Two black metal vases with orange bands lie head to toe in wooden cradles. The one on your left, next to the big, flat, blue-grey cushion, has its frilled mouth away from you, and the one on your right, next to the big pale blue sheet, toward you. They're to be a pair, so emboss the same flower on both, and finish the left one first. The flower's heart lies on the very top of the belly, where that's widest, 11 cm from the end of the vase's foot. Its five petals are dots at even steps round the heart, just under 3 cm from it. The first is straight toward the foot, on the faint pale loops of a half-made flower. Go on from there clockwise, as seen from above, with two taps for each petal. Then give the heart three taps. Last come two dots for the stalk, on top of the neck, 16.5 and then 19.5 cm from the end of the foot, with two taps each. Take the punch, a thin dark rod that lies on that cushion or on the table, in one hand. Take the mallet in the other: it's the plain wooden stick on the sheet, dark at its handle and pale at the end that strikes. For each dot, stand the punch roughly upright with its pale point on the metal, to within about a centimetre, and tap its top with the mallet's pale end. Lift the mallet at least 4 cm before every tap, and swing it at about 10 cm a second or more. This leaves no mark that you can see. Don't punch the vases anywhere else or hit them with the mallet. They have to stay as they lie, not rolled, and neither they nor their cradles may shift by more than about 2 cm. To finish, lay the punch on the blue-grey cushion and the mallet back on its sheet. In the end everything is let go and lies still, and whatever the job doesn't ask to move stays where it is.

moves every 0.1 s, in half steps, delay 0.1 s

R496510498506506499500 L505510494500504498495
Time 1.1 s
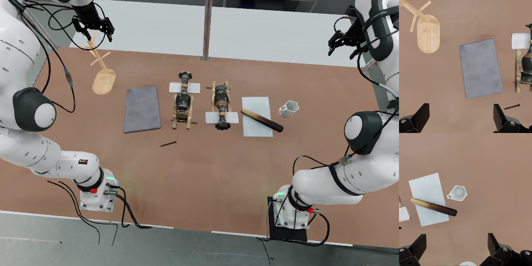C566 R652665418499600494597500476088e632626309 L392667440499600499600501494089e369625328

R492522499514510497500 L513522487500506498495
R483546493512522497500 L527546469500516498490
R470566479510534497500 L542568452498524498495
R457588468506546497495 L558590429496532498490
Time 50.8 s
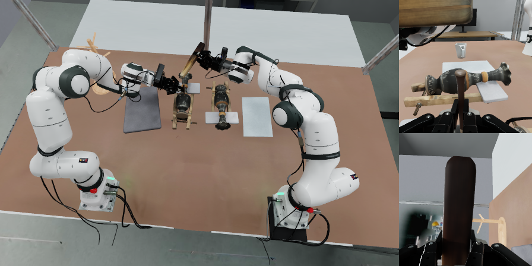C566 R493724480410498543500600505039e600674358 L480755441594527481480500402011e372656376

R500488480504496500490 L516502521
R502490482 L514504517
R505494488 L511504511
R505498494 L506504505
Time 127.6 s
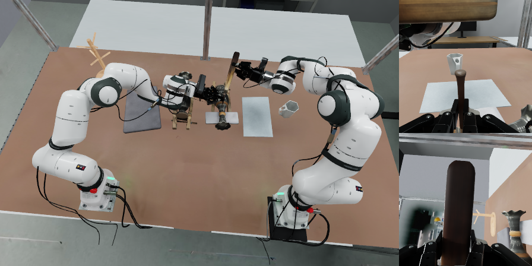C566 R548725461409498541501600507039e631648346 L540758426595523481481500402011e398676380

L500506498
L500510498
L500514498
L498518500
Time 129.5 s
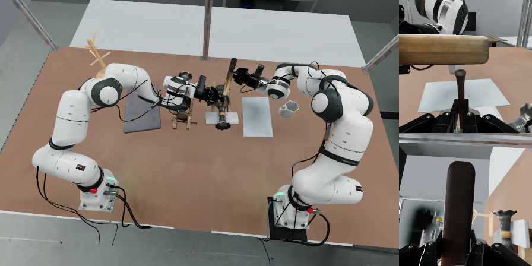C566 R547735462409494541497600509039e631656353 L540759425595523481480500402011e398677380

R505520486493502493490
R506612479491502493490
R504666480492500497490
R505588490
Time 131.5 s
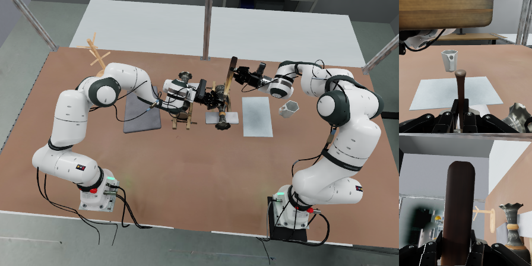C566 R546728456409497541500600507039e630648346 L540760418595526481481499402011e398673378

R507492487 L498502496
R503492492 L500500496
R500496496 L499498494
L502496496
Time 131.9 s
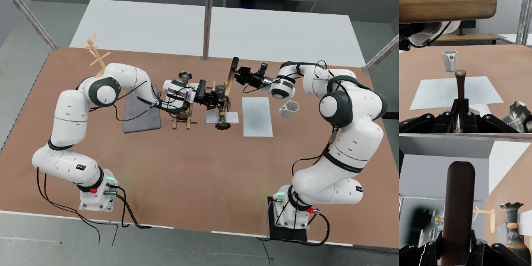C566 R547727454409497541500600507039e630646344 L540760418595525481481500402011e397674379

L500496496
R498504504 L500496498
R498504504
R498504504
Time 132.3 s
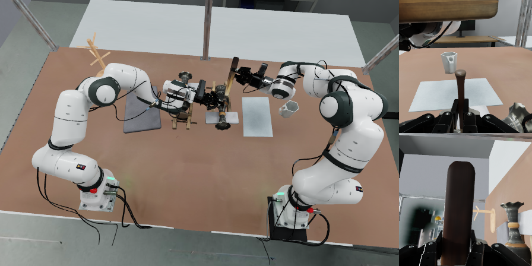C566 R547727453409497541500600507039e630646344 L540760418595523481481500402011e397675380

R498504504
R498504504
R498504504
R498504504
R498504504
R498504504
R498504504
R498504504
R498504504
R498504504
R498502504
R498502504
R498500504 L500506498
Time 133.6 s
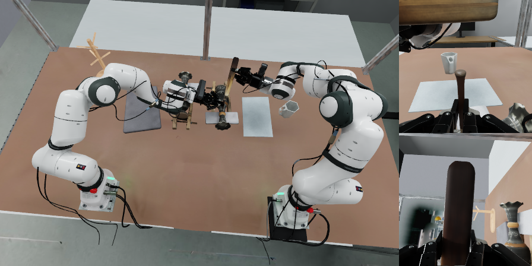C566 R547727453409497541500600507039e630646344 L540760418595523481481500402011e397675380

L500510498
L500512498
L500516500
L500518500
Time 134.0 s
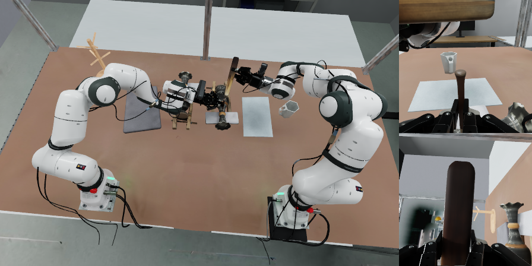C566 R547727454409497541500600507039e630646344 L540760418595524481480499402011e397675380

L500520502
L502522502
L504526502
L504528502
L504532502
L504536502
L500500500
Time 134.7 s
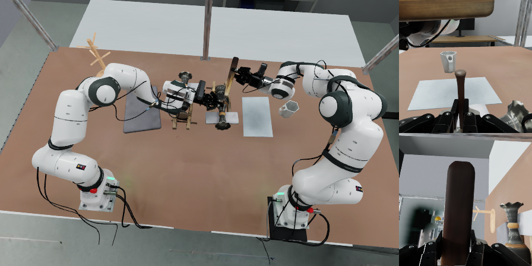C566 R547727454409497541500600507039e630646344 L539761417595524481480500402011e397675380

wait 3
R496542500
R492582501 L500502500
R492620501
R494642505
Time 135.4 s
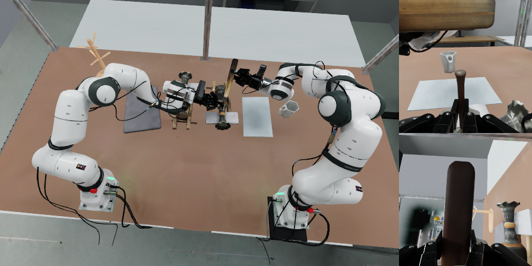C566 R546732453409498541501600506039e631648346 L539761417595524481480500402011e397675380

R499560506
R501466508
R505392506506500497490
R506350499505500494490
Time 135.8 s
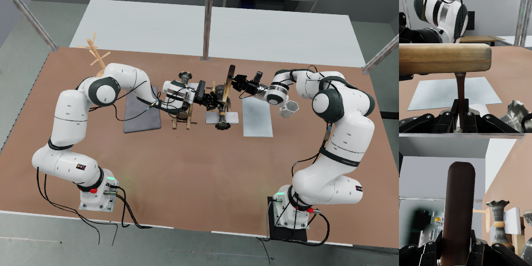C566 R545742455409496542498600506039e631655352 L539761417595524481480500402011e397675380

R503420490
R504510480
R506600473494498497490
R508656475494498501490
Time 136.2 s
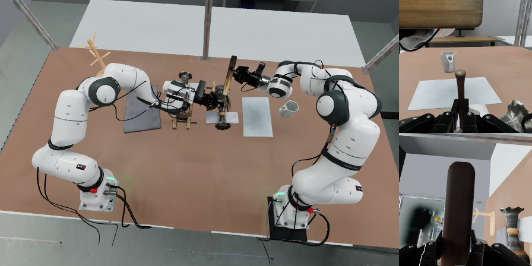C566 R545730457409497542501600509039e630650348 L539761417595524481480500402011e397675380

R507580483
R503482492
R502396496 L500482500
R501348494504498496490 L500464500
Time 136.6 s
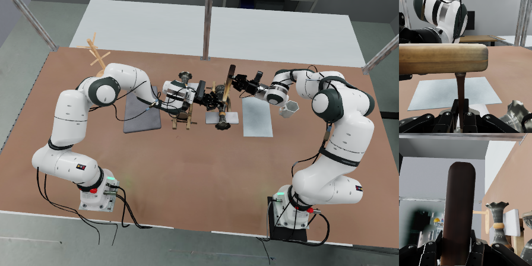C566 R546742455409496542499600506039e631655352 L539761417595524481480500402011e397675380

R503360486 L498454500
R506392477497498494490 L496448500
R508422471495498494490 L494438501
R509440469494498497490 L494430501
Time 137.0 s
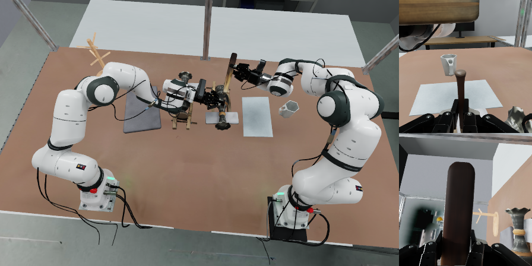C566 R545724458409495542499600510039e629647345 L540757417595524481480501402011e396673379

R510454471494498499490 L494436501
R510462473 L494448499
R510476475 L494466499
R510484475 L496480498494500503490
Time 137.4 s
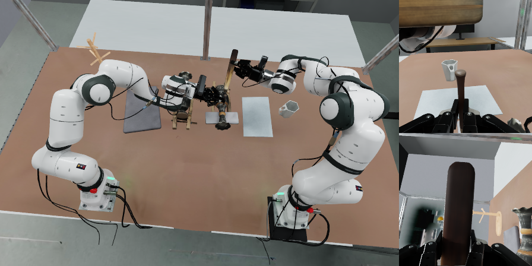C566 R545716457409496541499600509039e629643341 L540749418595524481480502402011e395668377

R510490477 L496488498494498503490
R510492477 L496490500
R510492477 L498488502
R510492477 L498484502
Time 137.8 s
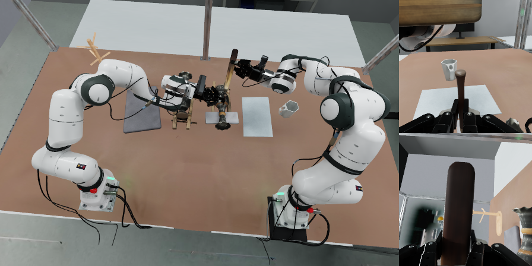C566 R545716457409496541499600509039e629643340 L539749417595525481480502402011e395667376

R510490479 L498484502
R509492485 L498488500
R505494490 L498494500
R500498496
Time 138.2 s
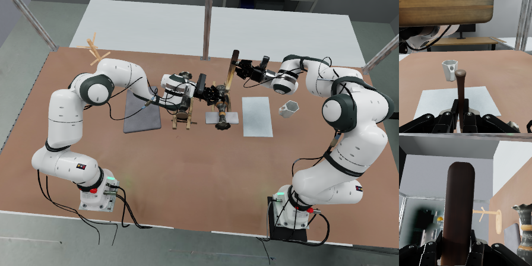C566 R546714454409497541500600507039e629641338 L539747418595525482481500402011e395666376

R498504498
R496506502
R498506502
R498504504
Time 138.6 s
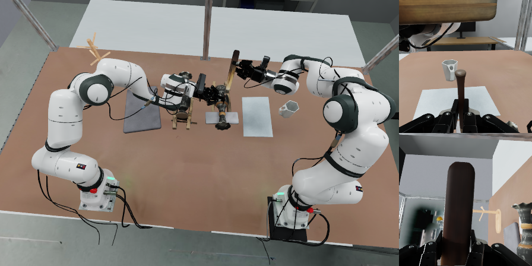C566 R546714453409498541500600507039e629640337 L539747417595525482481499402011e394665376

R498504504
R499502506
R499502506
R499502506
R499502506
R499502506
R499502506
R499502506
R499502506
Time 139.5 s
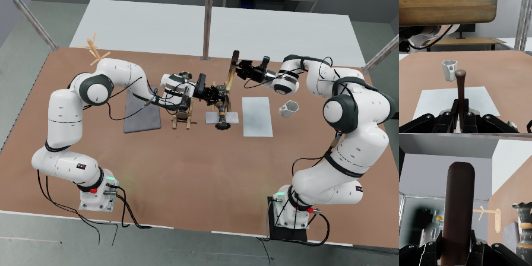C566 R546714453409498541501600507039e629640337 L539747417595525481481499402011e394665376

hold
hold
hold
hold
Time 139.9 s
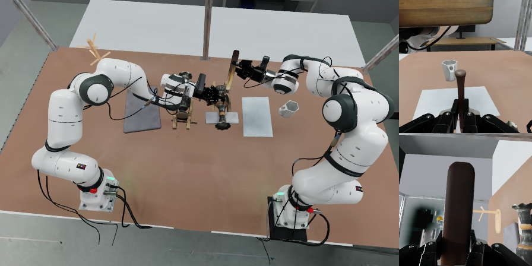C566 R546715454409497541500600507039e629641338 L539747417595525481481499402011e394665376

R500498496
hold
R505504494499500494490 L490500501502500504490
R511508491497500490490 L476502502503502506490
R527520486494498478490 L442502507505502516490
R540528478489498471490 L410502508506502526490
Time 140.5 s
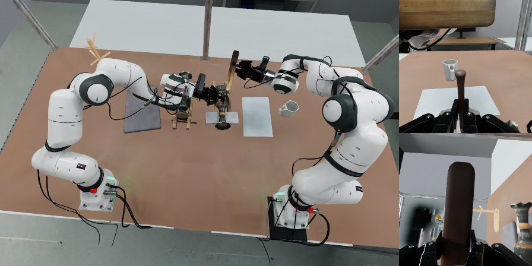C566 R546716454408500540503600507039e629641338 L538747418595525482481499402011e394665376

R560534473486496459490 L368500503507502538490
R571536464484496451490 L339498498510504547490
R577536457483498447490 L321500494511504553490
R578538451485498445490 L313500492511504557490
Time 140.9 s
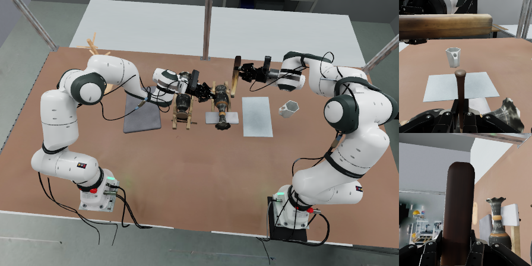C566 R553725452409521535522598500039e629639335 L524748423591538483482500402011e389656371

R576540445485498445490 L310502490511502557490
R573544443485498445490 L312502490511502555490
R573546443487498445490 L314502490511502553490
R573546443487498445490 L317502492509502553490
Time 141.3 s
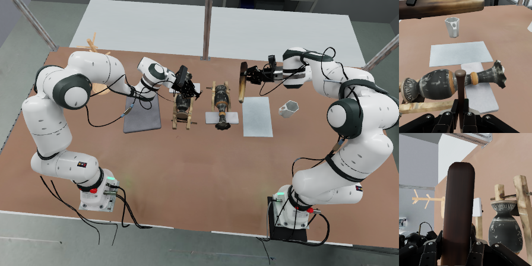C566 R564733447417548529549587494039e628635330 L499748425579560485481500402011e383642360

R573546443489498445490 L319502494509502553490
R575544443491498445490 L321500496511502553490
R575544443493498444490 L323500497510500551490
R575544443493500444490 L325500499510500551490
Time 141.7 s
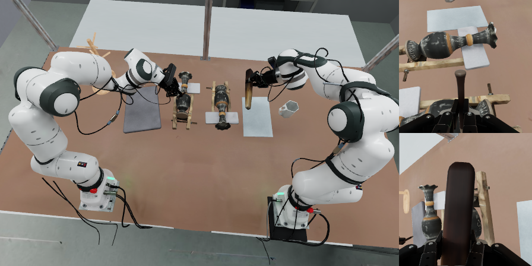C566 R575742442434572523572569492039e626633326 L474749427561578487480500402011e379634349

R574550445493500446490 L327510499511500553490
R572558446495500446490 L331518501513500555490
R570570448497498446490 L338536502513500559490
R568580450497498444490 L344548504513500561490
